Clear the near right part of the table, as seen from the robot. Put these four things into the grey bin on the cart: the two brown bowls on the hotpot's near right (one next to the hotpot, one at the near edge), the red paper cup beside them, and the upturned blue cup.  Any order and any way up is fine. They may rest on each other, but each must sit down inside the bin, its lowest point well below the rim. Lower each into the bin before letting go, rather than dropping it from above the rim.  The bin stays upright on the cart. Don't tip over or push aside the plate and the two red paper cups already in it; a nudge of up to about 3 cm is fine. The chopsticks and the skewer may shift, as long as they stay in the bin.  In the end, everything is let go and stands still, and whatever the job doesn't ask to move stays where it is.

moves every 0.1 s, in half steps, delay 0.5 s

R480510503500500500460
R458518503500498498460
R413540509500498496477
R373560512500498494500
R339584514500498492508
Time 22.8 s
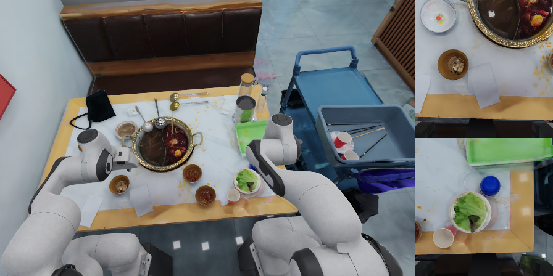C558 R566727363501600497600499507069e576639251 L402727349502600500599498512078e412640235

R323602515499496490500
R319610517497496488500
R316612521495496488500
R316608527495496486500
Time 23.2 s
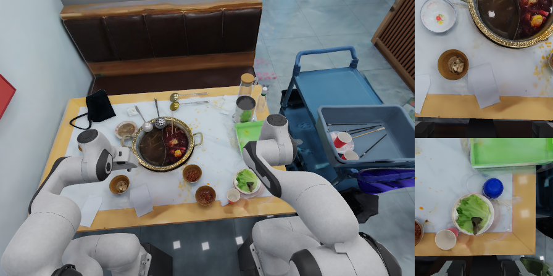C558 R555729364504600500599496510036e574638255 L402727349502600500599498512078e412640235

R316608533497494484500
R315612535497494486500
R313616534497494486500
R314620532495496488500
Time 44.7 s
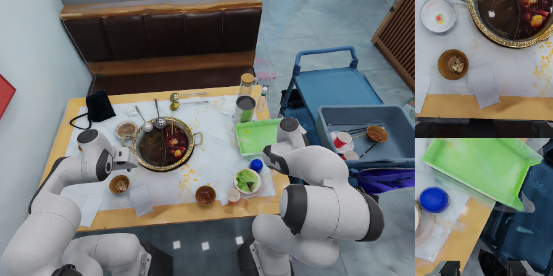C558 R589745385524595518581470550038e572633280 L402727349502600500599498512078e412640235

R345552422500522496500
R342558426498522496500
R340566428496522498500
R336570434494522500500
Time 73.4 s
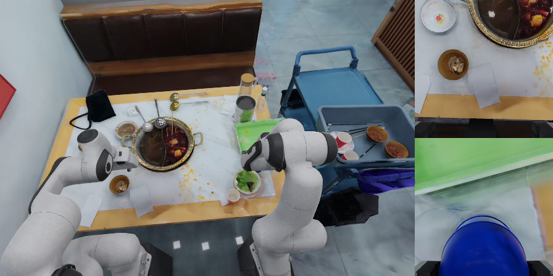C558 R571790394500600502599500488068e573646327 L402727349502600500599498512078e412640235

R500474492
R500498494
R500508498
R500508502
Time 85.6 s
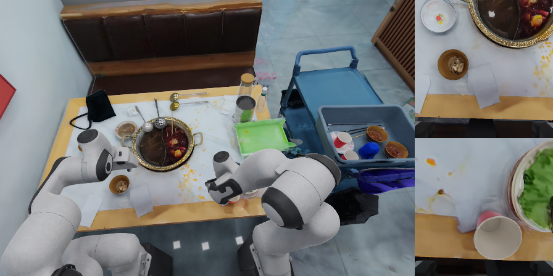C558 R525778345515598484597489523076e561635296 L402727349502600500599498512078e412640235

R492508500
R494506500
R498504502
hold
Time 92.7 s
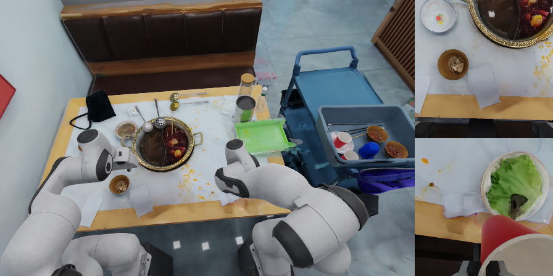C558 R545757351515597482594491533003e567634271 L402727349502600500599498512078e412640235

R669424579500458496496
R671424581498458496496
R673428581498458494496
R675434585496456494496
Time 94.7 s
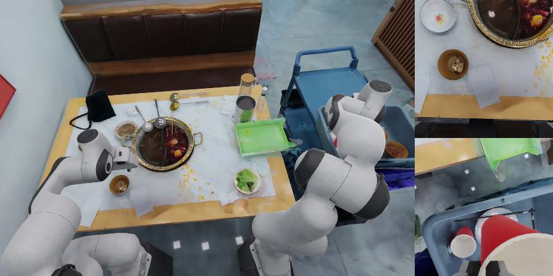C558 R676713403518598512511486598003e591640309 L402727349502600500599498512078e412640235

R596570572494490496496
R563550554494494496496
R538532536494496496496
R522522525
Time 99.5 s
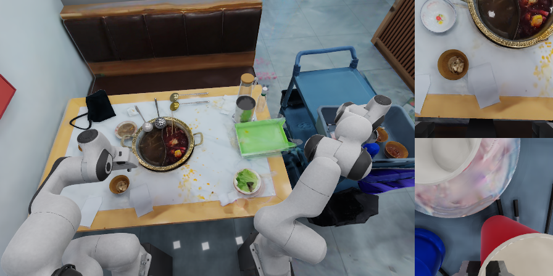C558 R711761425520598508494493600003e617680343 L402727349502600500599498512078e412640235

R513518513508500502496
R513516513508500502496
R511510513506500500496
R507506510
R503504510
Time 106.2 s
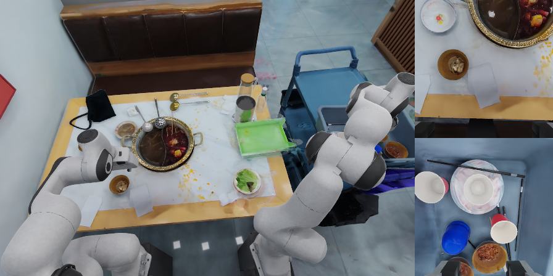C558 R701716414519597512494489599037e605652325 L402727349502600500599498512078e412640235

done
